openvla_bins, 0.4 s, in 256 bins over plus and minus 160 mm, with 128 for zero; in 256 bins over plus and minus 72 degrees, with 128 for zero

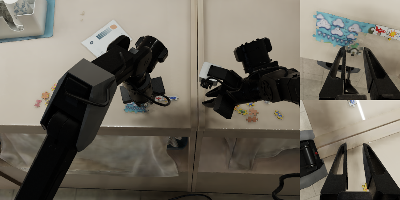R 147 -2 891, -53 15 83, 37 -84 38, 19. L -12 7 924, 8 38 92, 97 -23 2, 21. Camera 862, -8 -44 -89

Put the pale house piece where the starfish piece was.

128 128 128 128 128 128 56 133 132 134 128 128 129 41
